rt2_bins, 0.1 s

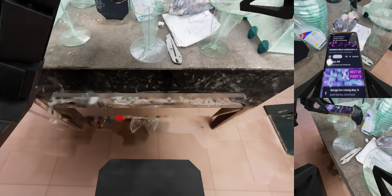R 535 -184 237, 43 74 -52, 87 -49 3, 99. L 613 86 217, 62 -58 -53, -67 -74 2, 71. Base. Camera 221 24 354, 50 0 -86, 1 -100 1

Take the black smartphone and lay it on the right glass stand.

0 135 130 130 127 128 142 3 126 120 129 133 126 113 115 128 128 128
